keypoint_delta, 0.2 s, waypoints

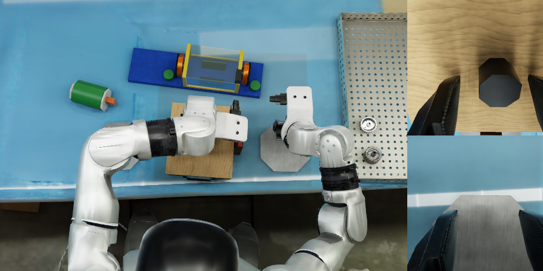R 184 900 243, 0 91 41, 100 1 0, 45. L -4 863 204, 0 100 -1, -8 -1 -100, 50. Camera 955, 0 97 24, 100 0 0

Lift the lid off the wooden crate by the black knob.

R500500500496500500505500500 L500500499504500543497500457
